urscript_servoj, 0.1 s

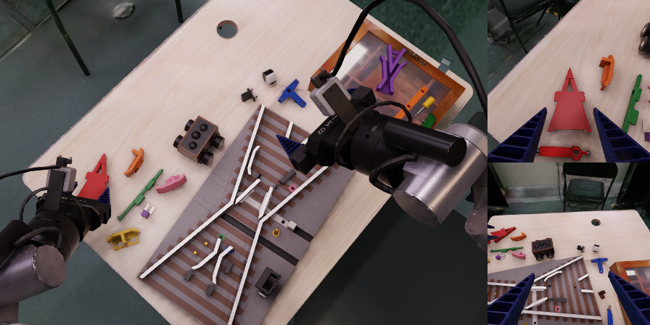R joints 1 -49 -12 -128 -51 61 -86, 437 -314 241, 78 22 -58, 29 -96 3, 103. L joints -44 17 -20 -51 53 35 126, 576 65 38, 59 -48 -65, -63 -78 0, 64. Camera 169 -56 1024, 29 -16 -94, -48 -88 0
servoj([0.0163, -0.8574, -0.2152, -2.2334, -0.8889, 1.0566, -1.5012]) # right
rq_move(0) # right
servoj([-0.7675, 0.2920, -0.3415, -0.8822, 0.9186, 0.6168, 2.1926]) # left
rq_move(97) # left

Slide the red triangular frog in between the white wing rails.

servoj([-0.8088, 0.2688, -0.3380, -0.7826, 0.9729, 0.5800, 2.2658]) # left
rq_move(99) # left
